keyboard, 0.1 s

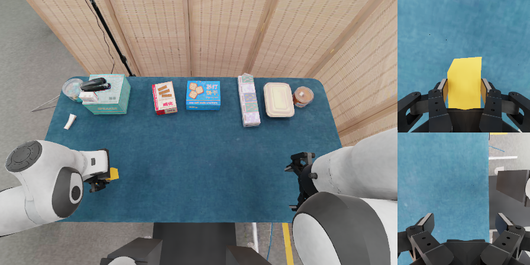R 245 468 37, -1 100 -2, -7 -2 -100, 85. L -353 669 102, 0 100 4, 24 4 -97, 45. Camera 770, 1 92 38, 100 -1 0

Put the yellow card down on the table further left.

L> a19 f3 w8 x40
